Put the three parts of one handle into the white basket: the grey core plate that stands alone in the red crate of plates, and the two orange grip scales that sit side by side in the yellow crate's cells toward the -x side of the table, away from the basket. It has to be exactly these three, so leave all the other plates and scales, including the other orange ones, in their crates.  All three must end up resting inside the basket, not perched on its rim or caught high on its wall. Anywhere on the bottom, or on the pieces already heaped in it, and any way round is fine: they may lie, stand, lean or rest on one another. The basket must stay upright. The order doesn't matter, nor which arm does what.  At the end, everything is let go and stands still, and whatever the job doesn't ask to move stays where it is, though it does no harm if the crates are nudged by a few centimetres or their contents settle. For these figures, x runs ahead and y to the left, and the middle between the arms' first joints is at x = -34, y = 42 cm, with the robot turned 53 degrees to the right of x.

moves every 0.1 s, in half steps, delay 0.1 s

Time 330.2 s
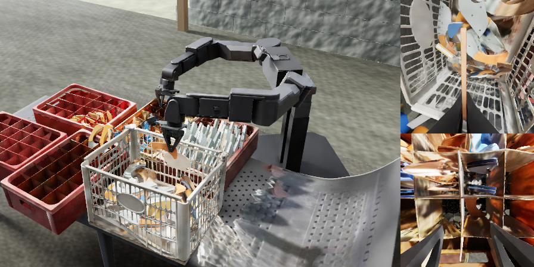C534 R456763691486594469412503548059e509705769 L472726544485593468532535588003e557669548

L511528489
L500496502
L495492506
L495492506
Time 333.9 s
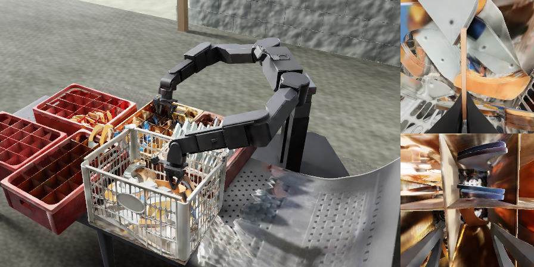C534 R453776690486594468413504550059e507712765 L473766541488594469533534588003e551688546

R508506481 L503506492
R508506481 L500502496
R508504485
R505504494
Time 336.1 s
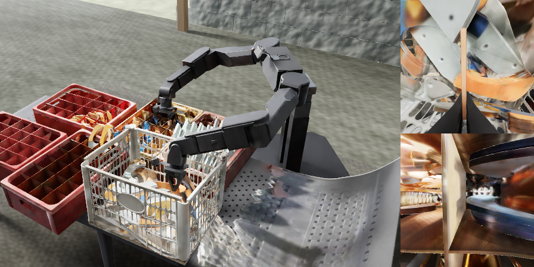C534 R454786685490593464412509546060e505717759 L474766541488594468532534588003e550689546

hold
hold
R496504502498498498500 L500500500500500500538
R496506502496498496500 L500500500500500500538
R494508503 L500500500500500500528
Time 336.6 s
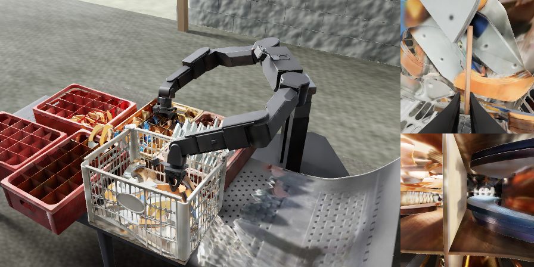C534 R454786685493592463411511544060e505717759 L474766541488594468532534588033e550688546

R494508503500500498500 L500500500500500500507
R496508502498500496500 L503472508
R498508502 L506444519
R504508496500500496500 L497398526
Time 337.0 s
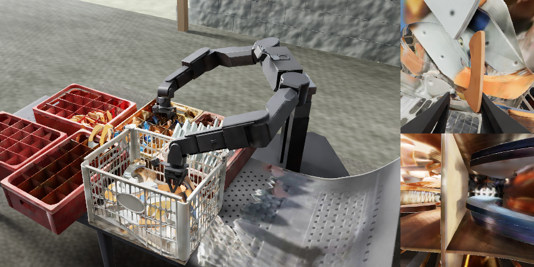C534 R453786685495592461411513543060e505717758 L475763541490594467532535588039e552686546

R515508491499500494500 L494372523502502504500
R517506492 L488356517503502506500
R517504492 L488350515504504504500
R517502494500496498500 L488350525
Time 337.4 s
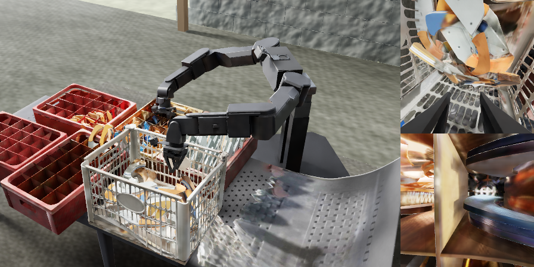C534 R453787685495592461412515545060e505717758 L475737544490594468533534588039e555677546

R517500494500494496500 L484350537501498506500
R517494496502494496500 L484392563517522514500e516434518
R514490497503496494500 L490428565528542523500
R514484497507494495500 L508472557536544520500
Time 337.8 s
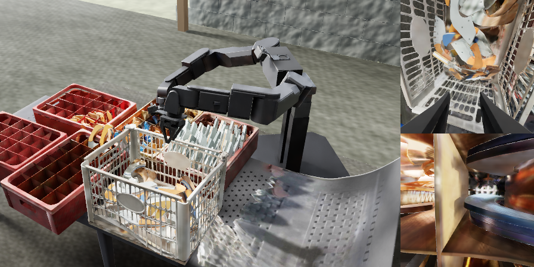C534 R454786686498593463413516546061e505717758 L471714556477596481544527586039e559668548

R514482497509494495500 L512486559542544522500
R512482497509496495500 L508492579542548522500
R514486497509494495500 L509504589542550520500e515518487
R510488497508494497500 L509510589542550520500e505522490
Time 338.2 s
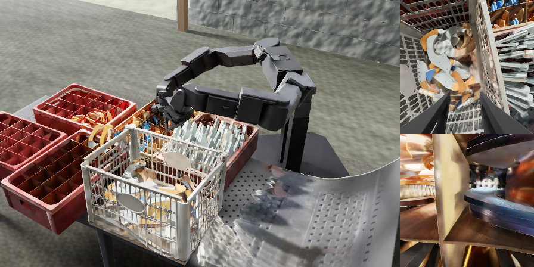C534 R456785687503595469413518547061e504716757 L472711572461589524570512571039e564672544

R506490499510496499500 L512510584538548520500
R500494498508498501500 L509514589541546516500
R494492499506498505500 L503508591539544516500
R488486503507500511500 L497512610531538507500
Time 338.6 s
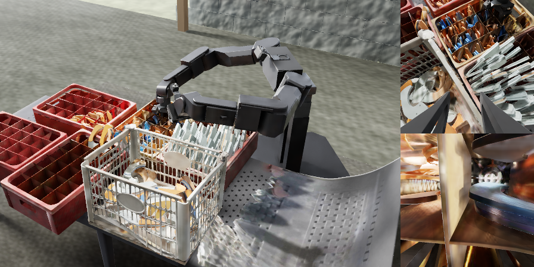C534 R457785688505596474413517546061e504714756 L474713590464570562589506545039e560677544

R483480504506500517500 L492516640522536500500
R490454499502500520500 L496516660520540500500
R494436501498500520500 L502518661520540500500e415540544
R497416510492498521500 L503524655520538500500e413550552
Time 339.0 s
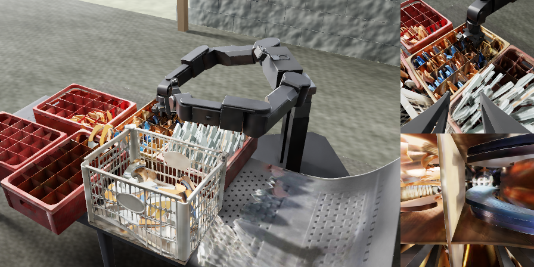C534 R455780686495597476412507548061e504712758 L472715618481558579597502523039e546682551

R496408518490502523500 L501522655524540500500
R500414518488486525500 L499508592512524499500
R505422515488470525500 L493500529
R498452518499458526500 L495494485
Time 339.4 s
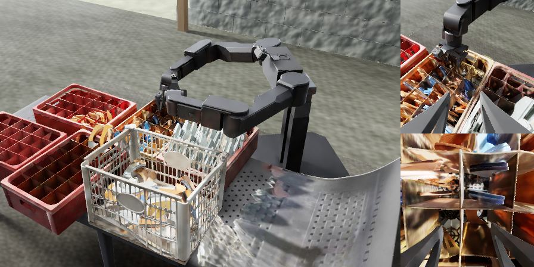C534 R456767688485593467408499539061e507706766 L473719640497550586600500503039e534688559

R488472521509444531500 L497492486
R484482519513442529500 L500492496
R477488526515448530500 L500492498
R482486518513446529500 L500494498
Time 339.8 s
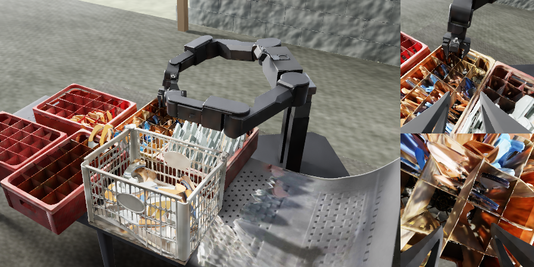C534 R455764691480592465403477494061e508702767 L472719639496550586600500505039e534688559

R487486513513442529500 L500494498
R483486504514444519500
R480486500517448512500
R468480495519448514500
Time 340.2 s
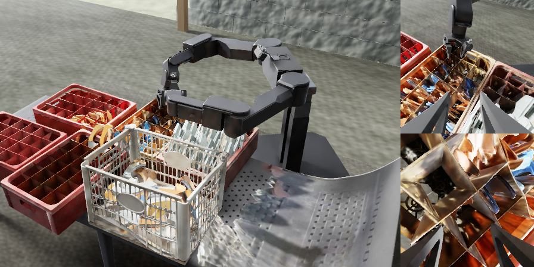C534 R454766694483593468420468450061e506698763 L472718638495550586600500505039e534688559

R475480493519448512500
R478484498519448512500
R484492502523444512500
R494494503515468508500
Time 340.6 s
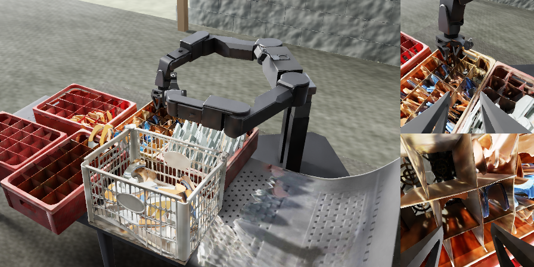C534 R448765695487596474448471419061e503692755 L472718638496550586600500505039e534688559

R502494498508490503500
R505492494
R502494496
R502492496
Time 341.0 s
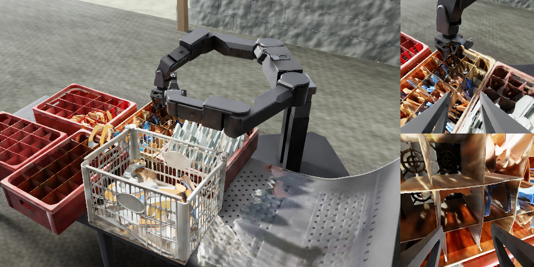C534 R448765695487596477451473417061e502688753 L472718638496550586600500505039e534688559

R502492496
R500492498
R498494498
hold
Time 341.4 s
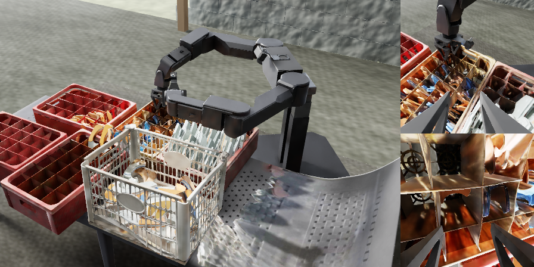C534 R449764694487596477452473416061e502688753 L472718638496550586600500505039e534688559

hold
hold
R500504498502500504460
R502510496503500508460
